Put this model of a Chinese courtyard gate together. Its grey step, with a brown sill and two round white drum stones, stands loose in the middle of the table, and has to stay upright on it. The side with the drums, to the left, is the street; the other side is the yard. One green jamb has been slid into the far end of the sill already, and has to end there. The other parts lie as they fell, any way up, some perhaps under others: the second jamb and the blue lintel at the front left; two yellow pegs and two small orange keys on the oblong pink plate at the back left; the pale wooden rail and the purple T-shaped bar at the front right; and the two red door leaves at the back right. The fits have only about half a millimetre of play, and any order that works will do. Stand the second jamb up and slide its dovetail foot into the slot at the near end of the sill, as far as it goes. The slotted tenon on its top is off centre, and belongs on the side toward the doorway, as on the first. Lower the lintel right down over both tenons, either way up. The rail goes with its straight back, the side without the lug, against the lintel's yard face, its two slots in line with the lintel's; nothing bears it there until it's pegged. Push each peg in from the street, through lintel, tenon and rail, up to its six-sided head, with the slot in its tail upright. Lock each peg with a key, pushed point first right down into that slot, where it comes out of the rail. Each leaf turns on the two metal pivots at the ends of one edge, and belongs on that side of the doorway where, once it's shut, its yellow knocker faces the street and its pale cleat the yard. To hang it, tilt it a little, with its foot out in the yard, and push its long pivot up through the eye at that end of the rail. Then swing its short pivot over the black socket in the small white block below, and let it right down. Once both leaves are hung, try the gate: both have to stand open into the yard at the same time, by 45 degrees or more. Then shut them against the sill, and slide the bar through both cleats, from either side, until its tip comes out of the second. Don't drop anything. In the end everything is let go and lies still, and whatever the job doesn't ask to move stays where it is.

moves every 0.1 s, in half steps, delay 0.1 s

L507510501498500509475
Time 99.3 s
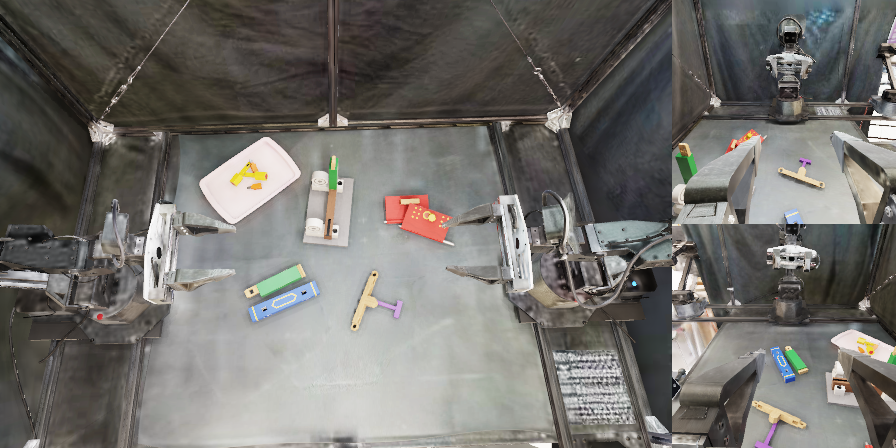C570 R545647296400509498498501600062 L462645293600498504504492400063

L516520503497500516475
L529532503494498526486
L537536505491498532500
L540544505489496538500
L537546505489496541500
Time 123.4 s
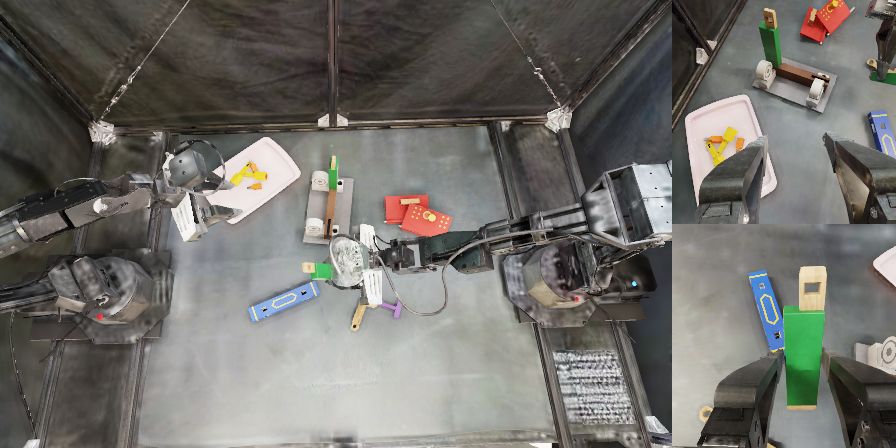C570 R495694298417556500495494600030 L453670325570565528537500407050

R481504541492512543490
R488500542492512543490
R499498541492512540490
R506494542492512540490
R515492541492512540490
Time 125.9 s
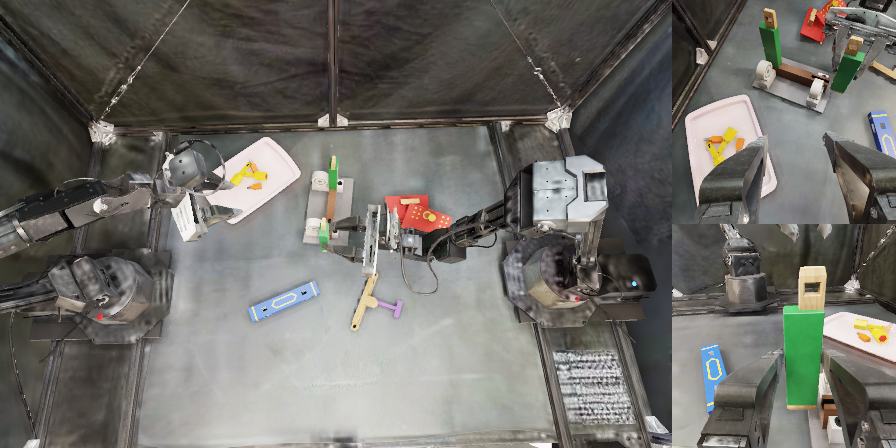C570 R496693316401502510510504599030 L453670325570565528537500407050

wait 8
R500498500
R502494504
R503492503
R503490505
R502488504
R499486504
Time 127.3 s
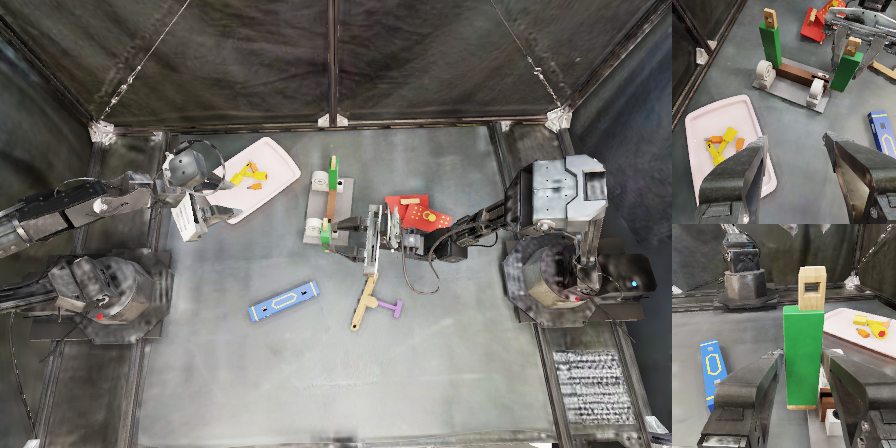C570 R496694317401504510510504599030 L453670325570565528537500407050

R497484503
R499484502
R499486502
R499490502
R499494502
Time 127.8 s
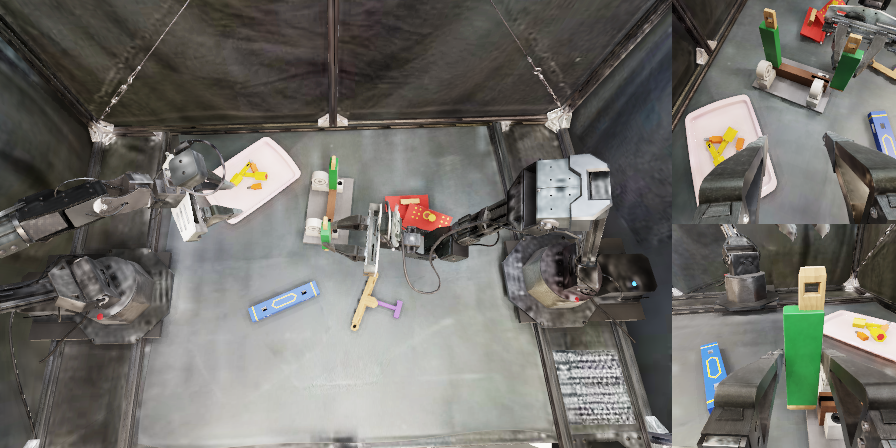C570 R496693317401503510510504599030 L453670325570565528537500407050

hold
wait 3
R500500503
hold
R501500508
R499500510
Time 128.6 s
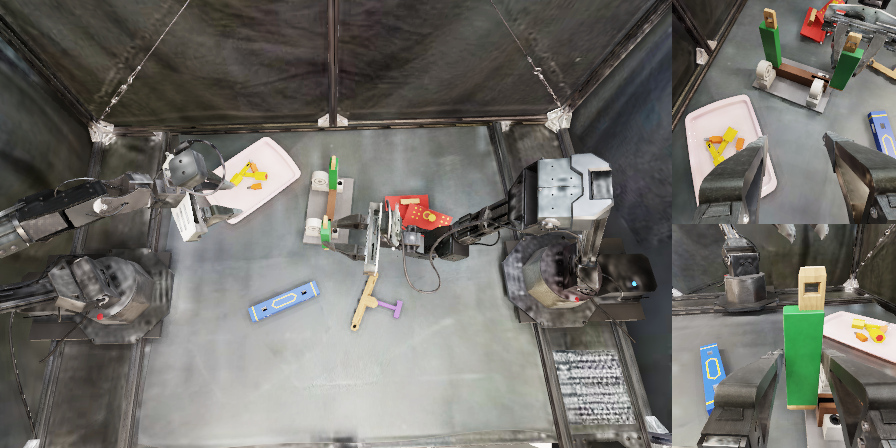C570 R496692317401503510510504599030 L453670325570565528537500407050

R501500511
R501500511
R501500514
R501500517
R500500518
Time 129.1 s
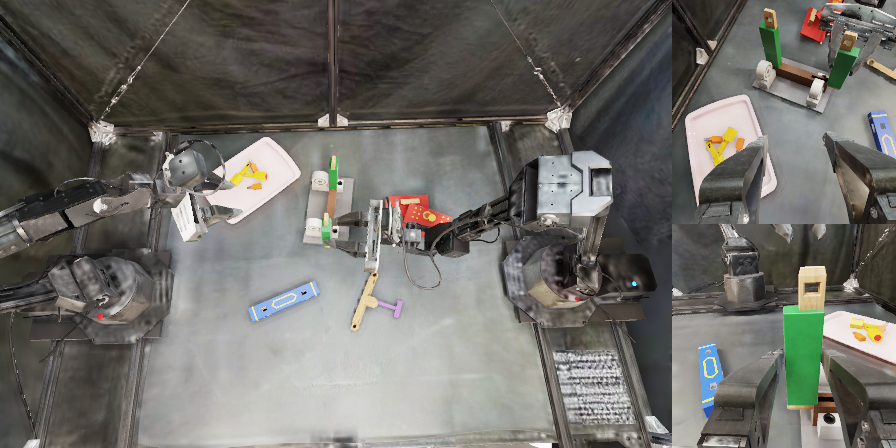C570 R497693319400503509509504600030 L453670325570565528537500407050

R502500520
R498500514
R499498507
R497498503
R496498505
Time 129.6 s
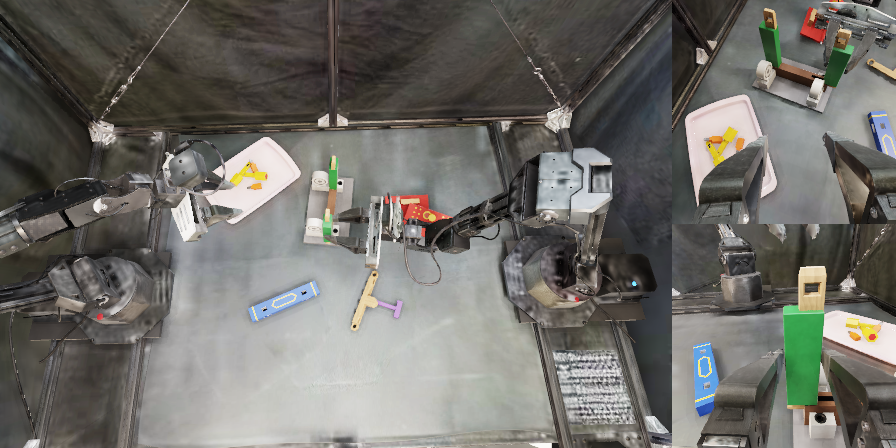C570 R497693321401503510510504599030 L453670325570565528537500407050

R496498505
R497498503
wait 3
R497500500500500500515
R497500500500500500515
R500500500500500500513
R503504500
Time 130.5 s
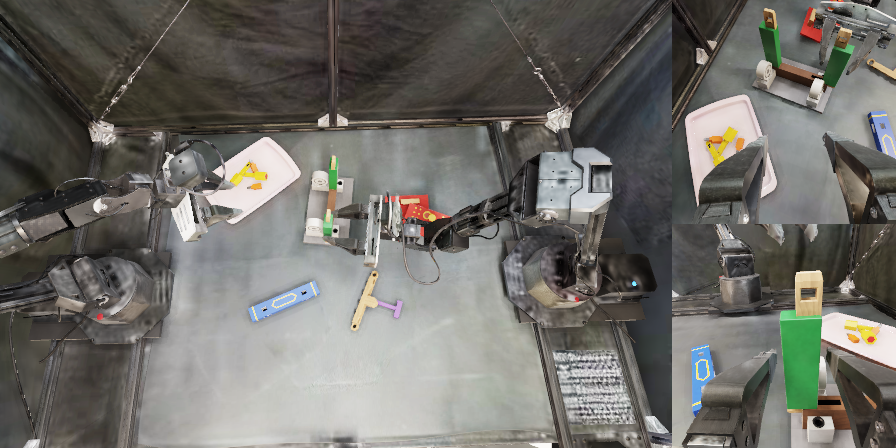C570 R497692321401502510510504599043 L453670325570565528537500407050

R503506500
R503506500
R503504500
R513504498
R524504497
R550500490501502498500
R568492482504504498500
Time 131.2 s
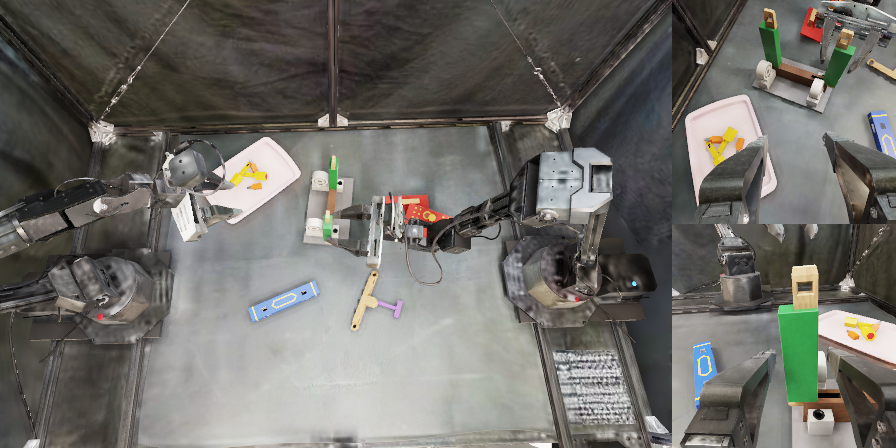C570 R500693321401503510510504599043 L453670325570565528537500407050

R550490485
R552490479505504497500
R564488471507506495500
R575484467508508494500
R580486468512510492500
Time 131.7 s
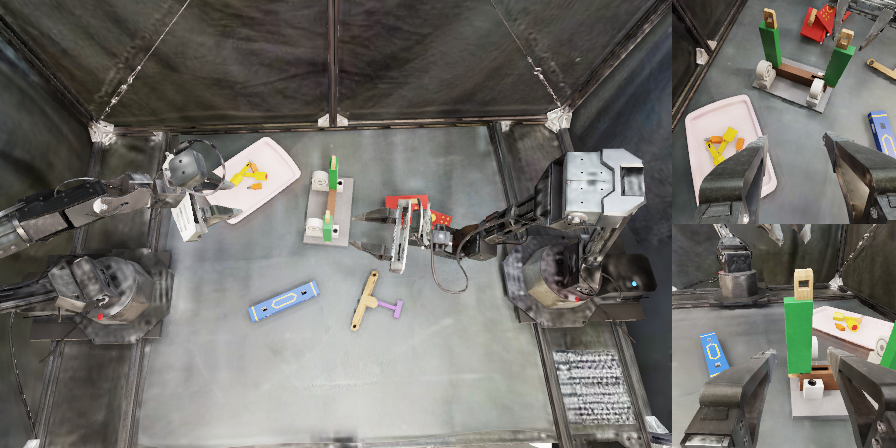C570 R515689317402505517517499599043 L453670325570565528537500407050

R583490473515514489500
R562496479512510489500
R518512489510510488460
R483528499512512486460
R452538498510510485471
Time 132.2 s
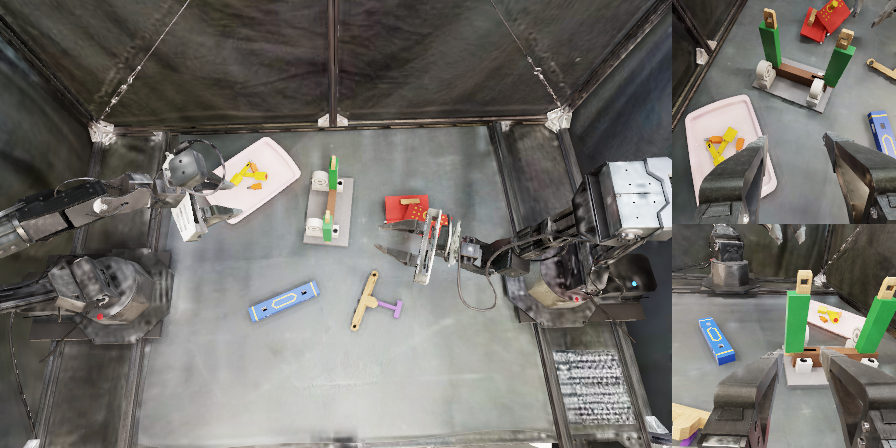C570 R522688315404509526525488596010 L453670325570565528537500407050

R433544493509508487491
R424546493505508488500
R446534493504504493500
R445536490504502493500
R438542489503504490500
